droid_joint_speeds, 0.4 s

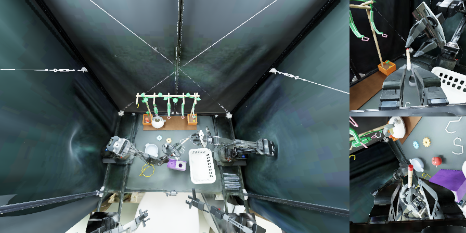R joints -10 -34 42 -14 27 128, 73 -119 281, 23 79 -57, -49 -41 -77, 34. L joints -17 13 21 109 63 -128, 35 -52 269, 64 -76 0, -76 -64 1, 8. Camera -217 19 1254, 44 -1 -90, 2 -100 2

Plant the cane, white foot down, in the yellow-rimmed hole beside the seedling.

[-0.01, 0.10, -0.01, -0.03, -0.10, 0.03, 0.43, 0.00, 0.00, 0.00, 0.00, 0.00, 0.00, 1.00]
